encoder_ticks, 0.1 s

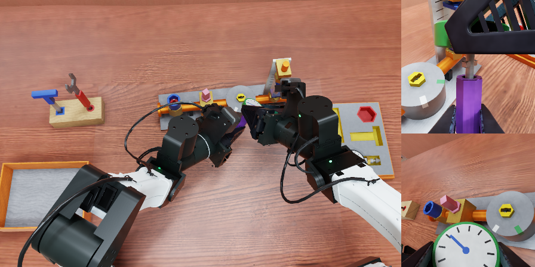R joints 20 84 37 16 -19 29, 362 -68 147, 66 57 -49, 27 -79 -56, 47. L joints -30 105 36 45 24 6, 344 -32 102, 52 -77 -37, -81 -58 7, 17. Camera 37 41 896, 35 1 -94, -3 -100 -2
2278,3001,2466,2229,1832,2375,47,1701,3241,2454,2563,2318,2117,17

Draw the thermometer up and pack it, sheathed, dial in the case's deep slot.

2278,3001,2467,2222,1824,2369,1,1699,3235,2462,2565,2316,2113,0
